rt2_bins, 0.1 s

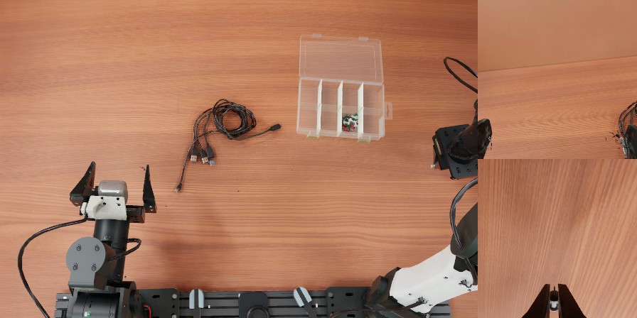R 281 -402 57, -1 1 -100, -99 -14 1, 7. L 244 240 173, 100 -3 -9, -4 -99 -13, 93. Camera 43 19 881, 30 1 -96, -1 -100 -1

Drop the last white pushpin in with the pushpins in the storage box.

0 130 137 131 128 128 132 255 128 128 128 128 128 128 0
